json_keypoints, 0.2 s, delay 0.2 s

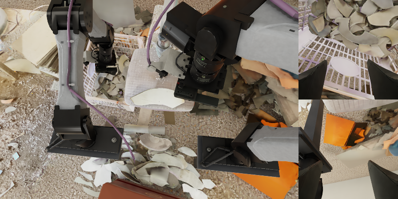R 139 -120 626, 11 -5 -99, 97 -21 12, 76. L 406 282 275, -4 27 -96, 96 29 4, 69. Camera -83 4 1060, 38 8 -92, 10 -99 -4
{"right": {"points": [125.8, -113.7, 745.4, 92.5, -109.7, 620.5, 186.0, -130.0, 632.1]}, "left": {"points": [411.0, 250.1, 390.7, 448.7, 295.3, 277.0, 363.3, 269.5, 273.5]}}

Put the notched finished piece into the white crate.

{"right": {"points": [123.7, -133.0, 752.0, 90.1, -130.5, 627.3, 182.8, -149.6, 638.4]}, "left": {"points": [413.2, 253.0, 402.4, 452.3, 301.3, 290.3, 366.1, 275.2, 285.3]}}
